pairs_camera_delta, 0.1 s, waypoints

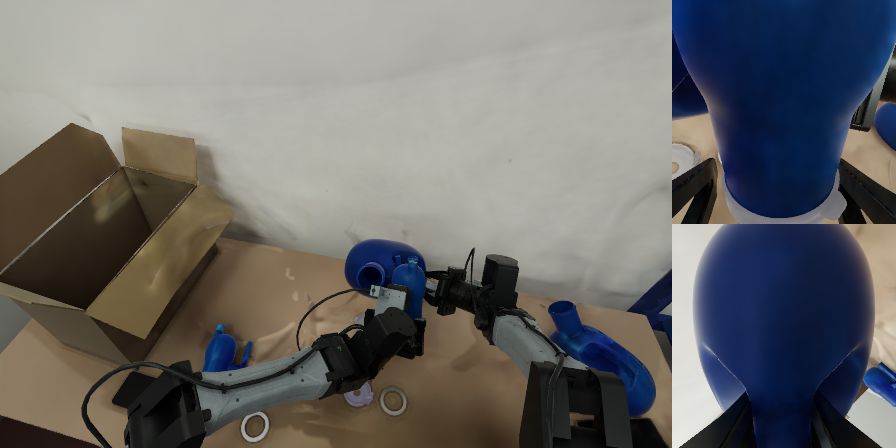R 189 127 818, -72 -21 66, -22 97 7, 30. L 145 200 747, 53 -16 83, 85 8 -53, 72. Camera 864, 0 -69 -73

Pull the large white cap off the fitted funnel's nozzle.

R: position x=+1 y=+0 z=+0 rotation rx=+0.1 ry=+0.6 rz=+0.1 grip=-30 | L: position x=+4 y=-7 z=-3 rotation rx=+0.7 ry=+0.5 rz=-0.1 grip=-1
